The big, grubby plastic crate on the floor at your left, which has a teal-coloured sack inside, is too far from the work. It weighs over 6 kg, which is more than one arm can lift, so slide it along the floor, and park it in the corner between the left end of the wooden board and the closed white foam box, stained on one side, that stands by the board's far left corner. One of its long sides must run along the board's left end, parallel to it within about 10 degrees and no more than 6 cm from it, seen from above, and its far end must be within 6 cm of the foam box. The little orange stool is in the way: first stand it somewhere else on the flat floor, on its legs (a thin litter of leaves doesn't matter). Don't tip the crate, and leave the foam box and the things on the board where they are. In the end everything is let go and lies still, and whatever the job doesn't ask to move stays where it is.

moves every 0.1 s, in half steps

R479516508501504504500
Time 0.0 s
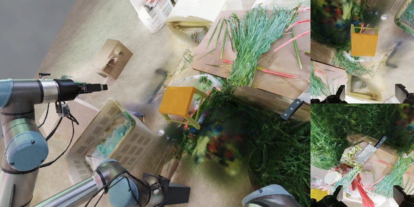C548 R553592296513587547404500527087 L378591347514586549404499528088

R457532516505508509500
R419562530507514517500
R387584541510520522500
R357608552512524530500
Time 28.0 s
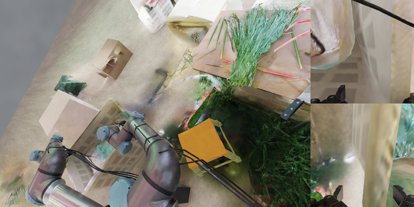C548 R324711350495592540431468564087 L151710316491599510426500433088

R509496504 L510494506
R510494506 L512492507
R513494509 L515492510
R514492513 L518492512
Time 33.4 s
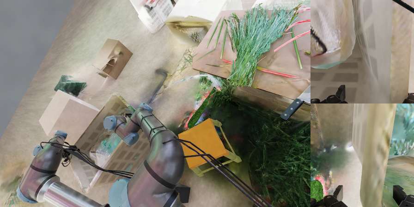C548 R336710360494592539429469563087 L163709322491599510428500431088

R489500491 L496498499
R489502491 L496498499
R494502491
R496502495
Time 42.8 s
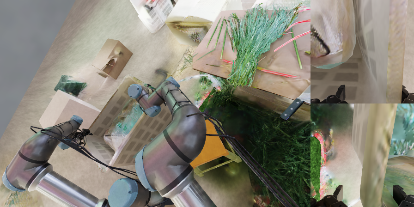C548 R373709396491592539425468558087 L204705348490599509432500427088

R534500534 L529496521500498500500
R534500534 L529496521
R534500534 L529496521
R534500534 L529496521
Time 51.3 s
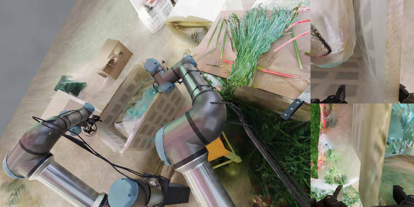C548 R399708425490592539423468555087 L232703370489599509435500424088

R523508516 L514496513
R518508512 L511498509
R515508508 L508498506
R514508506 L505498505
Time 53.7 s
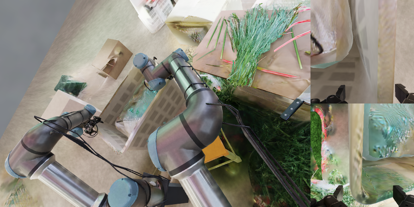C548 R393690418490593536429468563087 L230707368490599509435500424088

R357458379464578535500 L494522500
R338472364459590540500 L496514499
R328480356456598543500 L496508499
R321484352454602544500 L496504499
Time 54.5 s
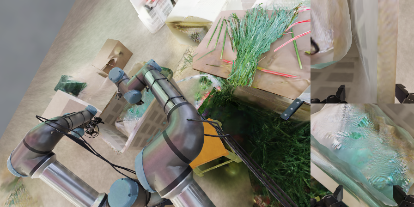C548 R353684385476596515507487599087 L229710368490599509435500424088

R317492347450604545500
R317490347452602544500
R317486347452600544500
R321494339462580537500
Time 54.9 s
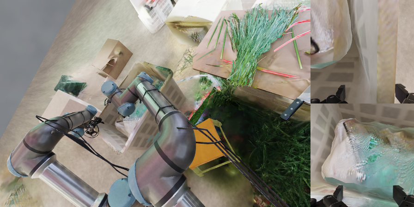C548 R331684367463593509548510587087 L229710368490599509435500424088

R328502333471562529500
R334510324482538517500
R338518318489522511500
R347522320493510506500
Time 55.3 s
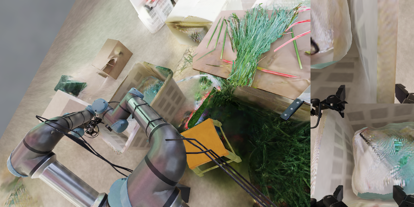C548 R310684347456590509563523574087 L229710368490599509435500424088

R355532324497504503500
R369528341
R381526354
R400522376
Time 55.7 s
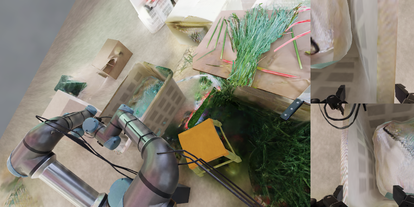C548 R294687327456589509563524573087 L229710368490599509435500424088

R415520395
R443516427
R463512454
R481510474
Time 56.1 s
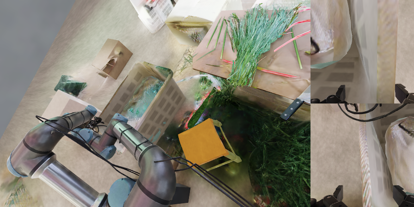C548 R286688317455589509563525573087 L229710368490599509435500424088

R491508488
R496508493
R499506496
R499506498
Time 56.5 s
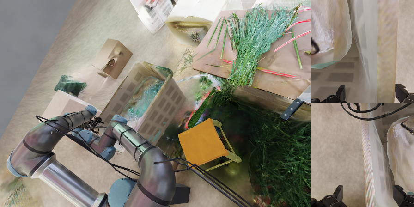C548 R285688316455589509563525573087 L229710368490599509435500424088

R500504500
hold
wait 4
R504524501
R508550500
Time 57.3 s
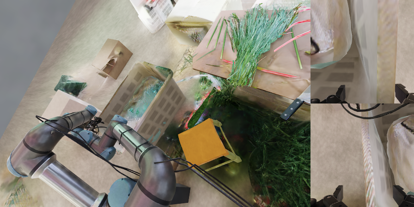C548 R285689316456589508563525573087 L229710368490599509435500424088

R511574501
R515590502
R516592506
R517590510
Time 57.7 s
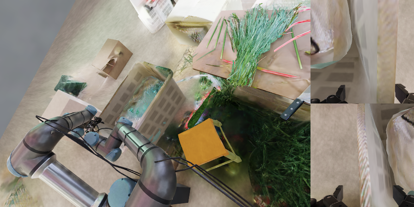C548 R286699316456589509563524574087 L229710368490599509435500424088

R516578514
R516570514
R511550511
R508534508
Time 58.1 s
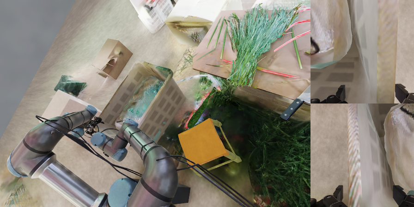C548 R288707318456589509563524574087 L229710368490599509435500424088

R505520505
R503510503
R502506501
hold
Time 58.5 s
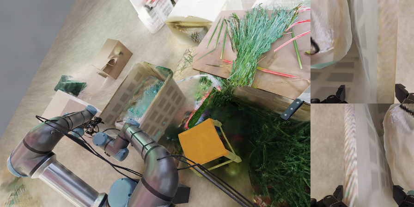C548 R288709318456589508563525573087 L229710368490599509435500424088

hold
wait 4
R503498503 L505500503
R506500507 L510502506
R506500509 L513502509
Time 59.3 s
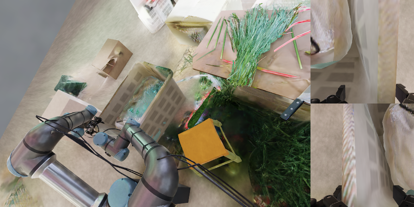C548 R289710318456589508563525573087 L229710369490599509435500424088

R507498511 L517502508
R508496512 L515502508
R508496512 L515500508
R508494512 L513500509
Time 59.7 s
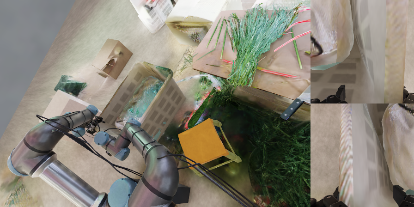C548 R290710319456589508563525574087 L231710370490599509435500424088

R508494514 L512498507
R510494514 L510498508
R511492516 L508496506
R511492518 L508494508
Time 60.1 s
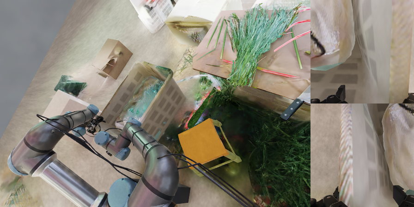C548 R290710319456589507563525574087 L232710370490599509435500424088

R512490520 L508494508
R515490523 L509494510
R515488525 L511494511
R518488528 L512494513
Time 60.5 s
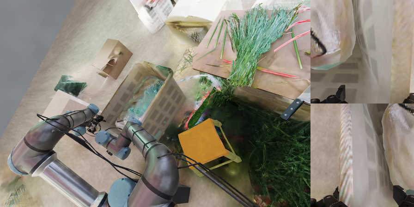C548 R291710320456589507563525574087 L233710371490599509435500424088

R519488530 L514492515
R521486532 L517492518
R522486533 L520492519
R524486535 L521492523
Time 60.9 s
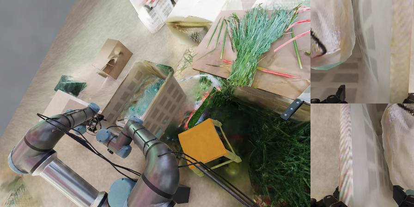C548 R293710322456589507563525574087 L235709373490599509435500424088

R524486535 L521494525
R524488535 L523494525
R524488535 L523494525
R524488533 L524494527
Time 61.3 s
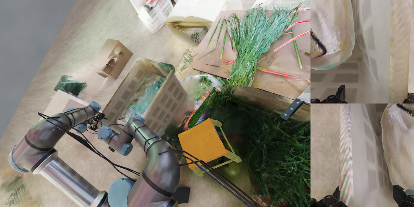C548 R296709325456589507563525574087 L237709376490599509435500424088

R524488533 L522494527
R524490533 L522494527
R524490533502500499500 L522494527
R524490533 L522494529
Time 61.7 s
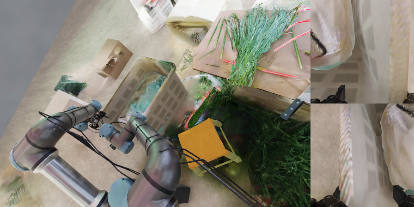C548 R298709328456589508563525574087 L240709378490599509435500424088

R525490532 L524494529
R525490532 L524494529
R525490531 L524494529
R525490531 L524494529
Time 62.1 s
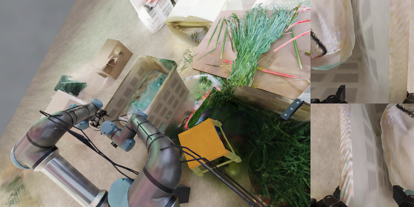C548 R301709331456590508563525574087 L242709381489599509435500424088

R523492531 L524492529
R523490531 L522492529
R523492531 L522492529
R523492531 L522492529
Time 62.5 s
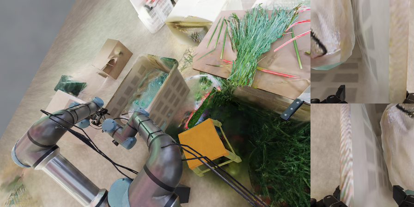C548 R303708334456589508563525574087 L245708384490599509435500424088

R525492531 L522494529
R525492531 L522494529
R525492531 L524494529
R525492531 L524494529
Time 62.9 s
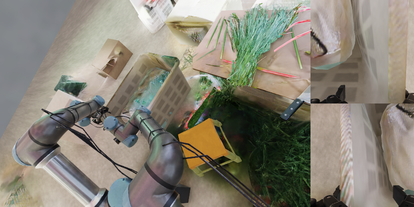C548 R306708336456589508563525574087 L247708387489599509435500424088

R525492531 L524496529
R525492531 L524496529
R525492531 L524496529
R525492531 L524496529
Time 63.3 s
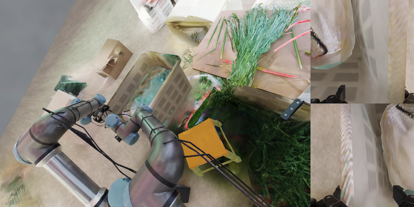C548 R308708339456589508563525574087 L250708389489599509435500424088

R525492531 L524496529
R522492527 L521496525
R519492526 L519496524
R514492519 L515498517
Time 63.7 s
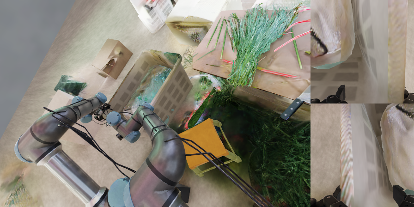C548 R311708342456589508563525574087 L252707392489599509435500424088

R511494516 L510498514
R507494511 L507498511
R505494509 L506498507
R504494507 L504498505
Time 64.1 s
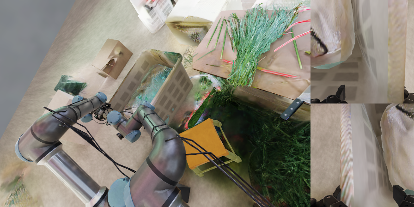C548 R311708342456589508563525574087 L253707393489599509435500424088

R504494507 L504498505
R504494507 L504498505
R504494507 L504498505
R504494507 L504498505
R504494507 L504498505
R504494507 L504498505
R504494507 L504498505
R504494507 L504498505
R504494507 L504498505
R504494507500498500500 L504498507500498500500
R505494509 L506498509500496500500
R507494511 L507498511
R508494512 L509498512
R511492516 L512498513
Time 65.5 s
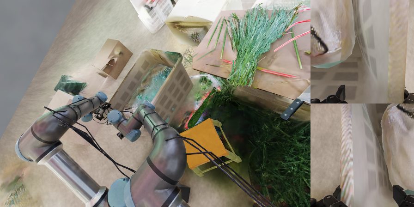C548 R312708343456589507562525575087 L253707393489599509437500423088

R511492518 L512498515
R514492521 L515498519
R516492522 L518498520
R519492526 L521498523
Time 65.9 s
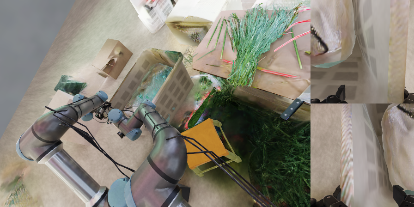C548 R313708344456589507562525575087 L254707395489599509437500423088

R520492528 L521498525
R522492527 L524498527
R522492529 L524498529
R522492529 L524498529
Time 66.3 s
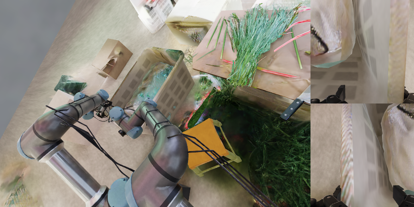C548 R315708347456589507562525575087 L257707397489599508437500423088

R522492529 L524498529
R522492529 L524498529
R523494531 L526498528
R525494531 L526498528
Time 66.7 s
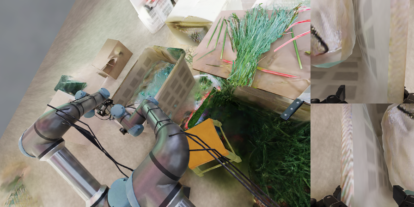C548 R318707350456589507562525575087 L259707400489599508437500423088

R525494531 L527496530
R525492531 L525496531
R525492531 L525496531
R525492531 L525496531
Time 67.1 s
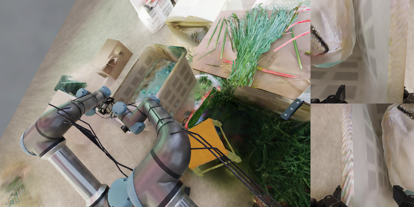C548 R320707352456589507562525575087 L262707403489599508437500423088

R524494529 L524496529
R522492529 L524496529
R522492529 L526498528
R525494531 L526498528
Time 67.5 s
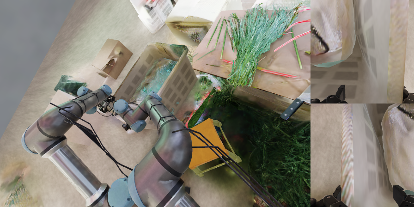C548 R322707355456589507562525575087 L264706406489599508437500423088

R525494531 L527498530
R525492531 L527498530
R525492531 L527498530
R525492531 L526498528
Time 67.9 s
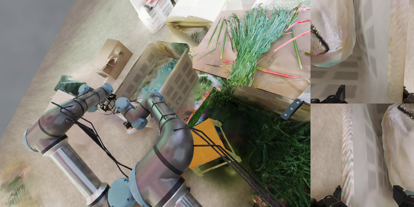C548 R325707358456589507562525575087 L267706409489599508437500423088

R525492531 L526498528502502499500
R524492529 L526496528
R523492531 L524496529
R523492531 L525496531
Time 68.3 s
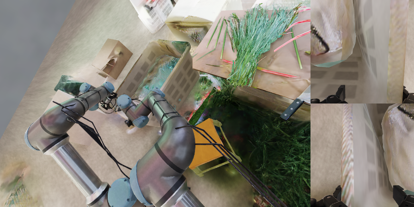C548 R327707361456589507562525575087 L269706411489599509436500423088

R523492531 L525496531
R523492531 L525498531
R523494531 L526498528
R524494529 L526498528
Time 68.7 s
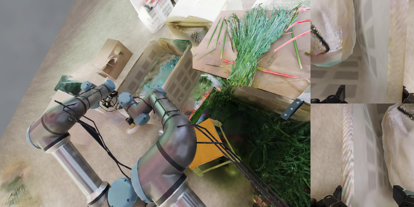C548 R330706364456589507562525575087 L271706414489599509436500423088

R524494529 L526498528
R524496529 L526498528
R525496531 L527496530
R525494531 L527496530499502498500
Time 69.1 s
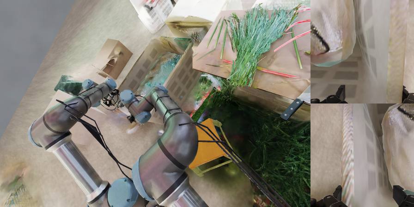C548 R332706366456589507562525575087 L274706417489599509436500423088

R525494531 L527496530
R525496531 L527496530
R524496529 L526498528
R522496527 L524498527
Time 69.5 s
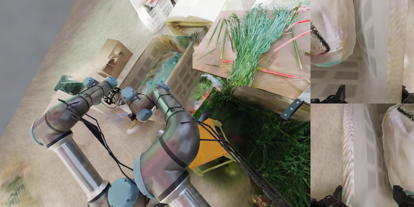C548 R335706369456589507562525575087 L277705420489599509436500423088

R519498524502502499500 L521498523
R515498519 L517498516
R510498514 L514498513
R507500511 L510498508
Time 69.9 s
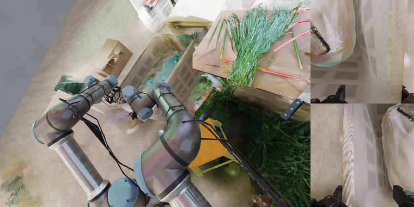C548 R336705371456589507562525575087 L278705422489599509436500423088

R506500507 L508498506
R506500507 L505498505
R504500507 L505498505
R504500505 L505498505
R504500505 L505498505
R505500505 L505498505
R505500505 L505498505
R505500505 L505498505
R505500505 L505498505
R505500505 L505498505
R505500505 L505498505
R506498507 L508498506
R506498509 L508498508
R509498510 L511498509
R511498511 L511498511
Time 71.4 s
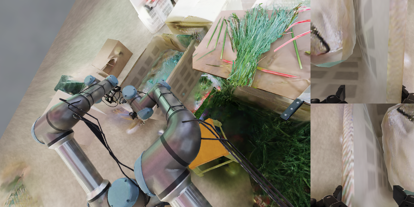C548 R337706371456589508562525574087 L279705422489599509436500423088

R512498515 L514498515
R515498517 L515498517
R515498519 L517498518
R518498520 L518498520
